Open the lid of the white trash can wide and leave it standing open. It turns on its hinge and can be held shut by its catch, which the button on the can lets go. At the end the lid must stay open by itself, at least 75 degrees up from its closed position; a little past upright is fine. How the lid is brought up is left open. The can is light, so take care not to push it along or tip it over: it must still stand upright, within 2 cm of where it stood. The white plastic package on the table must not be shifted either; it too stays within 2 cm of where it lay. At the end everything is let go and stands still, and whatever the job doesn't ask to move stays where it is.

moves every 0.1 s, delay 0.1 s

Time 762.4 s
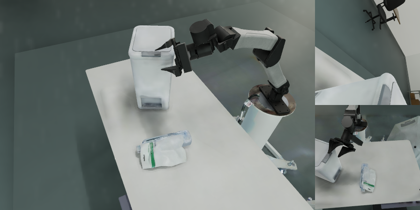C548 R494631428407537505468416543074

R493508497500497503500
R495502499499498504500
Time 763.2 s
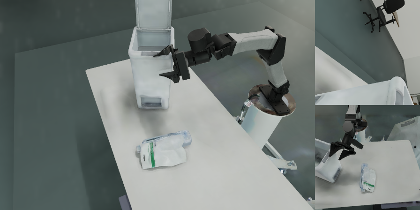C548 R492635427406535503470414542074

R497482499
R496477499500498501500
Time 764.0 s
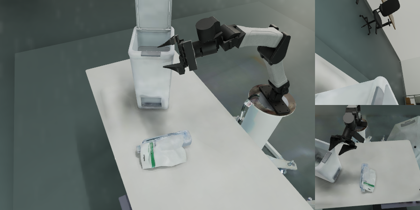C548 R498625425406533502471414542074

R530484494
R530489497
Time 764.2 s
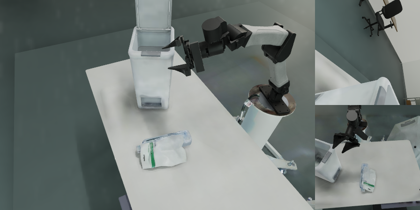C548 R502623422406534500469414540074

R523491497499503502500
R517494495499503502500
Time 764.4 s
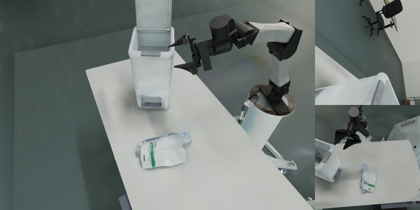C548 R507621422406534501469413540074

R512496496498503502500
R510496496498502502500
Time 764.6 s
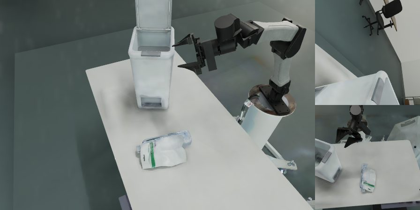C548 R510621421406534501469413539074

R509495497497502502500
R510493497497502503500
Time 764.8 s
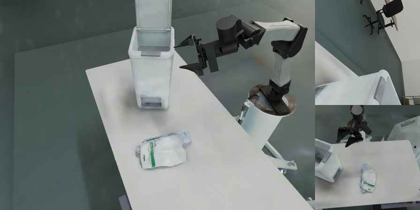C548 R512622421406535502469413538074

R508492497497502503500
R508493497497502503500
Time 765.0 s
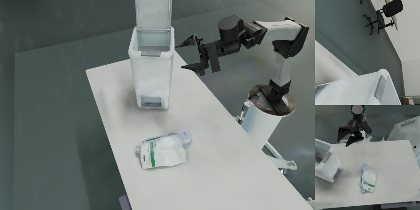C548 R514621421406534502469413539074

R507493497497502503500
R506495498497502502500
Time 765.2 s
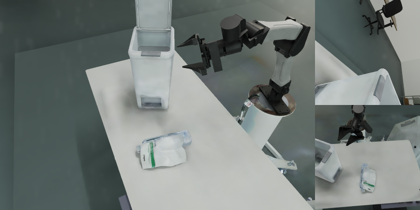C548 R514621420406534502469413539074

R503495498497502502500
R502495499497502502500
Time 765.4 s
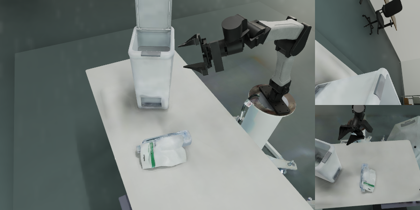C548 R515620420406534502469413539074

R501496499497501502500
R501496499497501502500
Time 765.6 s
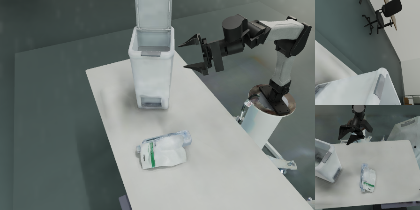C548 R515620420406534502470413539074

R501496499497501502500
R501496499498501502500
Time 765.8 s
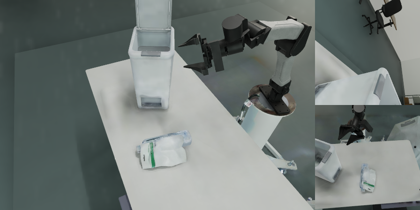C548 R515620420406534502470413540074

R500497499
R500498499
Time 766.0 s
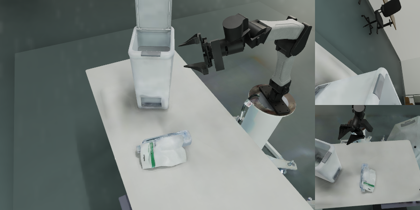C548 R515620420406533502471413541074

hold
hold
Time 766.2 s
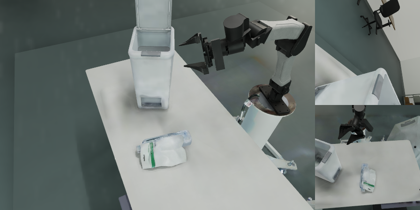C548 R515619420405532502472413541074

hold
hold
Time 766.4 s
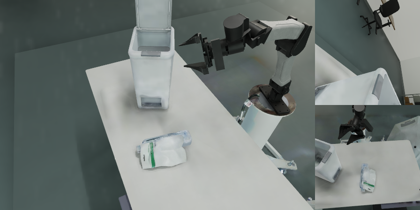C548 R515619420405532502472413541074

hold
hold
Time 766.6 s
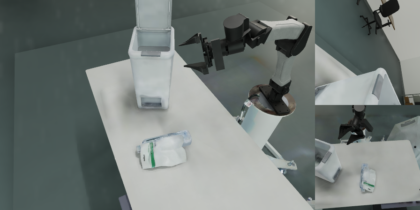C548 R515619420405532502472413541074

hold
hold
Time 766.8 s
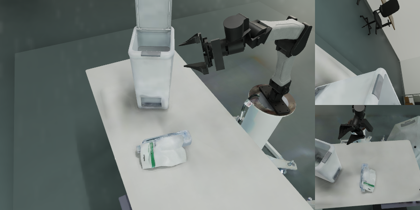C548 R515619420405532502472413541074

hold
hold
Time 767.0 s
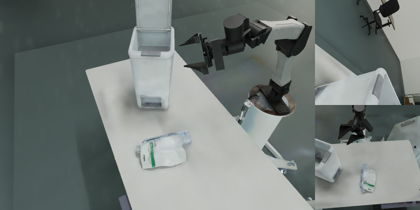C548 R515619420405532502472413541074

hold
hold
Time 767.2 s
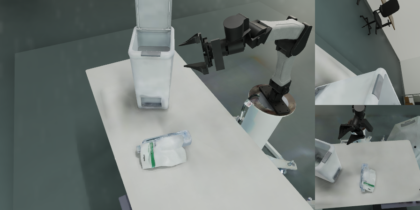C548 R515619420405532502472413541074

hold
hold
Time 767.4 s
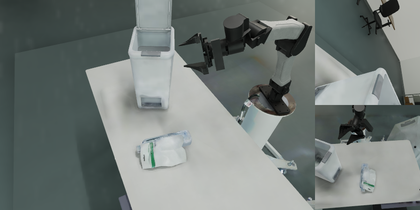C548 R515619420405532502472413541074

done
